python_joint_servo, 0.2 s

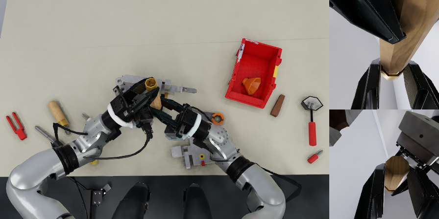R joints -48 -42 62 12 -96 32 -36, 317 27 182, 34 88 32, -93 28 22, 24. L joints -68 61 -84 -9 80 50 23, 338 36 252, 56 -69 46, 83 48 -28, 24. Camera 137 -6 823, 26 2 -97, 8 -100 0
right.servo_j([-0.830, -0.733, 1.079, 0.213, -1.678, 0.557, -0.630])
right.gripper.move(0.024)
left.servo_j([-1.193, 1.071, -1.473, -0.165, 1.388, 0.876, 0.394])
left.gripper.move(0.024)

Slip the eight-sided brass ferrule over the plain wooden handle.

right.gripper.move(0.010)
left.servo_j([-1.187, 1.072, -1.476, -0.166, 1.396, 0.879, 0.393])
left.gripper.move(0.010)
